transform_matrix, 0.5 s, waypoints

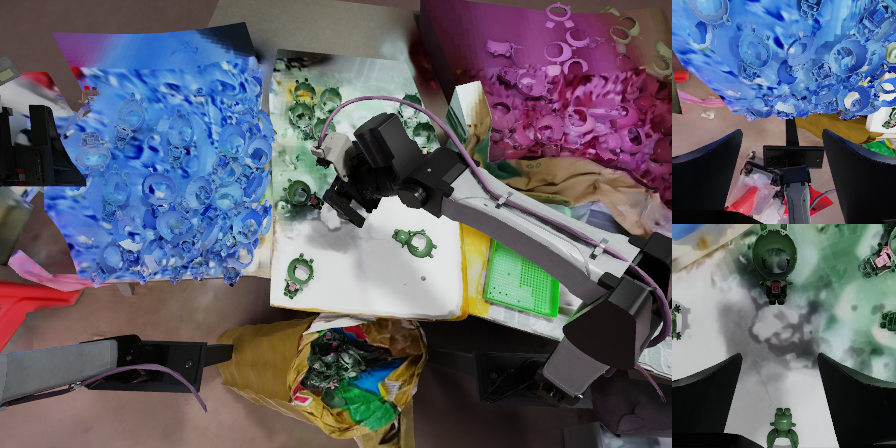R 339 -7 131, 25 60 -76, 92 -39 0, 82. L 276 448 311, 44 1 -90, 2 -100 0, 87. Camera 74 11 705, 34 1 -94, 3 -100 0
right matrix: 0.300 0.920 0.251 0.339 0.698 -0.391 0.600 -0.007 0.650 -0.005 -0.760 0.131; gripper: 0.082
left matrix: 0.896 0.025 0.443 0.276 0.023 -1.000 0.010 0.448 0.443 0.002 -0.897 0.311; gripper: 0.087

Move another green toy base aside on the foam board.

right matrix: 0.288 0.914 0.288 0.367 0.630 -0.407 0.661 0.078 0.721 -0.009 -0.693 0.124; gripper: 0.083
left matrix: 0.896 0.025 0.443 0.276 0.023 -1.000 0.010 0.448 0.444 0.002 -0.896 0.311
